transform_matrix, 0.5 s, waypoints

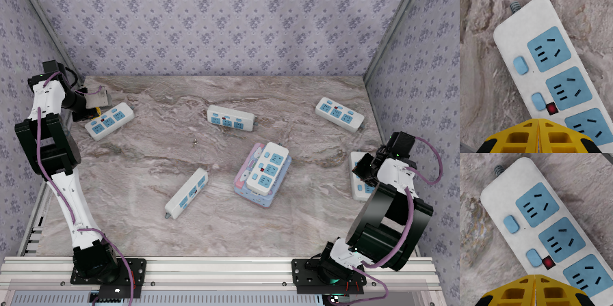R 277 -445 73, 42 -9 -90, -62 -75 -21, 0. L 514 431 76, 36 -24 -90, -92 -25 -29, 0. Camera -172 -30 932, 52 0 -85, 0 -100 0
right matrix: 0.663 -0.621 0.418 0.277 -0.650 -0.755 -0.089 -0.445 0.371 -0.213 -0.904 0.073; gripper: 0.000
left matrix: 0.158 -0.921 0.356 0.514 -0.936 -0.254 -0.243 0.431 0.314 -0.294 -0.903 0.076; gripper: 0.000

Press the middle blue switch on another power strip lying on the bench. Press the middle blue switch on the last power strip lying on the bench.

right matrix: 0.668 -0.622 0.409 0.288 -0.650 -0.755 -0.086 -0.446 0.362 -0.209 -0.909 0.061
left matrix: 0.162 -0.922 0.353 0.524 -0.936 -0.256 -0.241 0.427 0.312 -0.291 -0.904 0.063
